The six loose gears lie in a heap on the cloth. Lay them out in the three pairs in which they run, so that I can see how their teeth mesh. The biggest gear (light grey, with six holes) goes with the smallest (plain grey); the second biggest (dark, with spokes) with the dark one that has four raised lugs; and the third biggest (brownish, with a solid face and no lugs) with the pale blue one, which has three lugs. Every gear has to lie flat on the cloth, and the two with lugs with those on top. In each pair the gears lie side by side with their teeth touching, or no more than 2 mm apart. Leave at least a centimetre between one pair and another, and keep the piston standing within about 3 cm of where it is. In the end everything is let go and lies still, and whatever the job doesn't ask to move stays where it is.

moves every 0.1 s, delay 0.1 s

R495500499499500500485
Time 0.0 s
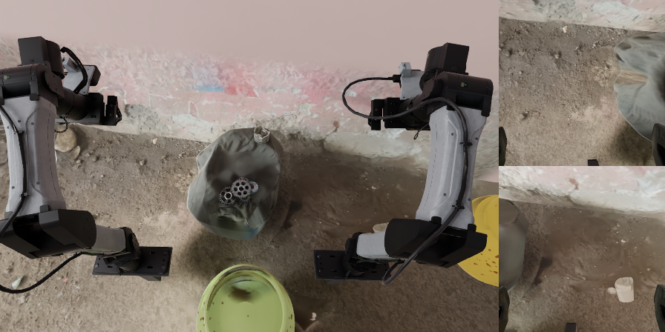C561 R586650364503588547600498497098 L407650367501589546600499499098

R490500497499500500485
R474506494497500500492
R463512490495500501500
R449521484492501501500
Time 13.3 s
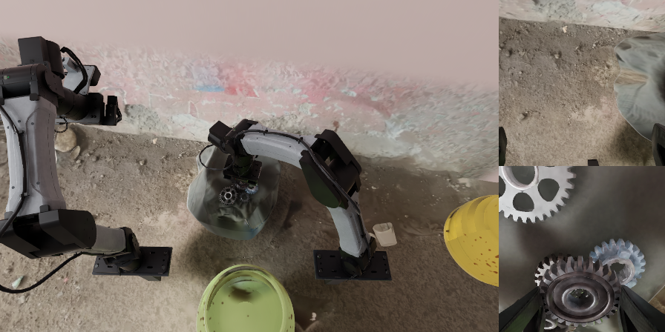C561 R498717355502600498596498474050 L407650367501589546600499499098

R539489540
R541492541503497501490
R531497530503495501490
R519502522503494501490
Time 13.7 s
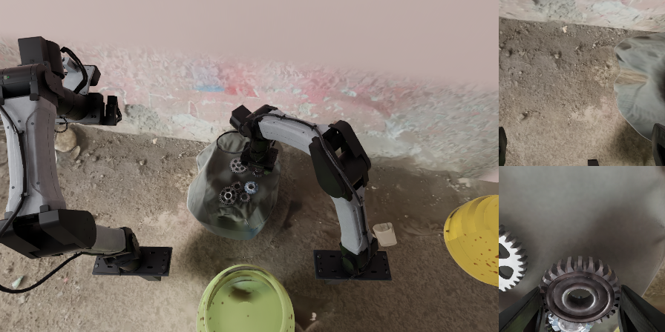C561 R512718367503600497595496469050 L407650367501589546600499499098

R507508512503494502490
R499513505502495502490
R498516503502497501490
R497516503502497501490
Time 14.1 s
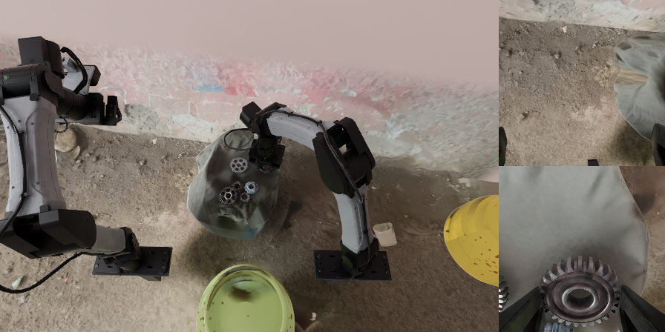C561 R514721369502600498596497473050 L407650367501589546600499499098

R497511503
R498505503
R498501503
R498500503
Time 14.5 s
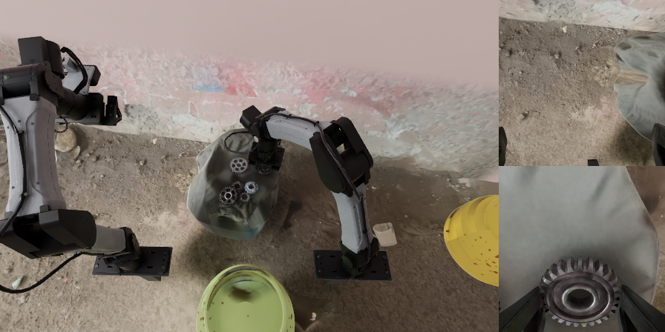C561 R514724369502600499596498473050 L407650367501589546600499499098

R498500502
hold
hold
hold
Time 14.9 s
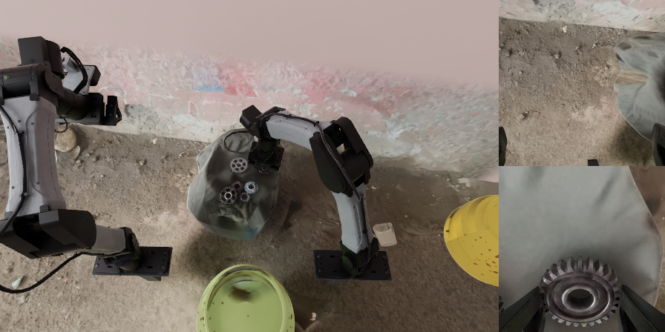C561 R514724370502600499597498474050 L407650367501589546600499499098

hold
hold
hold
hold
R500500499500500500514
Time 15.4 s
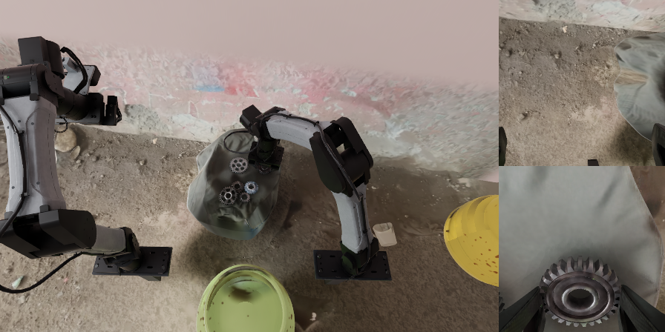C561 R514724370502600500597498475051 L407650367501589546600499499098

R500500499500500500514
R500488500500500500511
R500476500
R497472496500505500500
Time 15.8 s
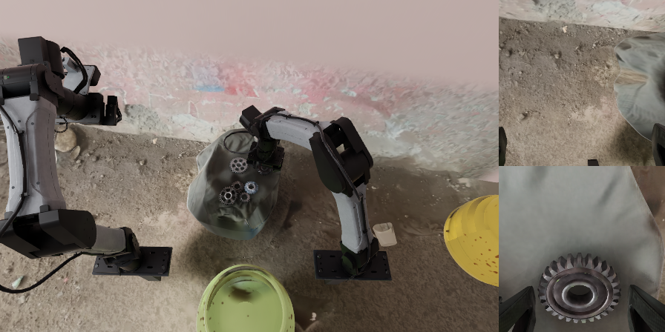C561 R514723369502600499597497475063 L407650367501589546600499499098

R493469493501510501500
R486475479501524501500
R481478468501536502500
R477482462502546502500
